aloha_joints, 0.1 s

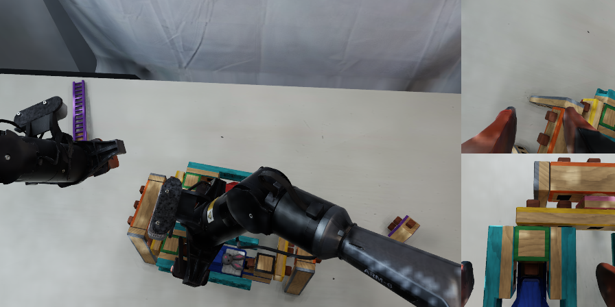R joints 55 97 -74 18 47 -36, 202 71 188, 8 48 -87, 99 -16 0, 93. L joints 0 73 -58 -12 50 -18, 305 225 240, 49 -20 -85, 19 -92 33, 35. Camera -7 -9 758, 55 3 -83, 5 -100 0
[0.008, 1.280, -1.009, -0.212, 0.878, -0.320, 0.35, 0.954, 1.692, -1.291, 0.321, 0.824, -0.630, 0.93]

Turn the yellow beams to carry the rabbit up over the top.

[0.011, 1.280, -1.009, -0.215, 0.879, -0.302, 0.35, 0.970, 1.690, -1.281, 0.331, 0.796, -0.616, 0.94]
